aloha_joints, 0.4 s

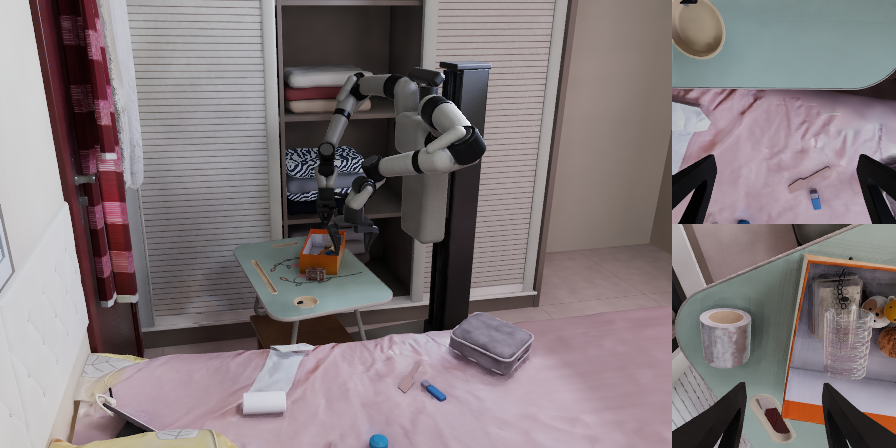R joints -80 72 -112 -112 -46 -19 -41, 238 -269 105, 0 -6 -100, 35 94 -6, 47. L joints -54 74 -74 -141 -7 58 -57, 318 190 178, 4 3 -100, -100 -1 -4, 89. Camera 927 1695 851, -33 -88 -34, -94 35 0
[-0.949, 1.284, -1.292, -2.453, -0.126, 1.015, -0.988, 0.99, -1.397, 1.256, -1.951, -1.961, -0.805, -0.337, -0.724, 0.52]

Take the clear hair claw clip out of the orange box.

[-0.949, 1.284, -1.292, -2.453, -0.126, 1.015, -0.988, 0.99, -1.344, 1.161, -1.915, -2.006, -0.784, -0.267, -0.782, 0.53]
